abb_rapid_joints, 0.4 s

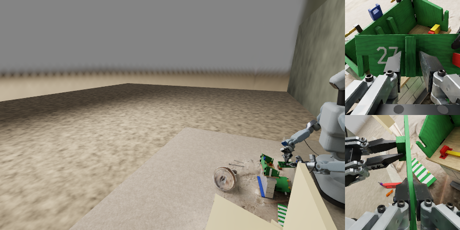R joints -56 46 -22 90 53 -11 -38, 297 30 314, 13 94 -33, 72 -31 -62, 6. L joints 85 -38 17 -112 -8 -3 -26, 314 92 330, 80 -45 -40, -57 -77 -28, 23. Camera 602 1836 1219, 44 -86 -28, -89 -45 0
T_ROB_R: MoveAbsJ [-56.3,46.3,-22.3,89.9,53.4,-10.6,-38.0], vmax, fine, tool0;
T_ROB_R: g_MoveTo 6.0;
T_ROB_L: MoveAbsJ [85.1,-38.3,17.3,-111.9,-8.4,-2.6,-26.3], vmax, fine, tool0;
T_ROB_L: g_MoveTo 22.7;

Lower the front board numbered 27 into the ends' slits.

T_ROB_R: g_MoveTo 0.0;
T_ROB_L: MoveAbsJ [90.2,-31.6,16.6,-115.4,-9.3,-7.2,-28.9], vmax, fine, tool0;
T_ROB_L: g_MoveTo 23.0;
